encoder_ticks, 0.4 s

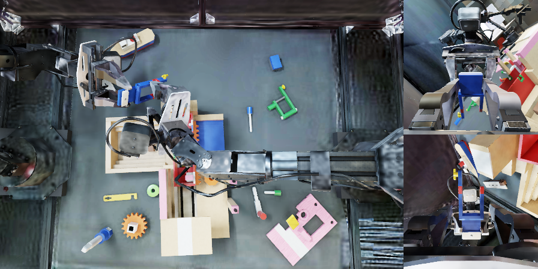R joints 0 24 -2 -74 44 47, 137 107 191, 67 59 -46, -69 26 -68, 60. L joints 66 14 49 -93 96 15, 143 164 206, -43 -89 13, -69 23 -69, 33. Camera 0 1 699, 12 0 -99, 1 -100 0
2046,2317,2029,1204,2552,2580,60,2795,2202,2601,990,3141,2222,33

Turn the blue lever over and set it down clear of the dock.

2037,2335,2008,1205,2544,2571,61,2795,2202,2601,990,3141,2222,0
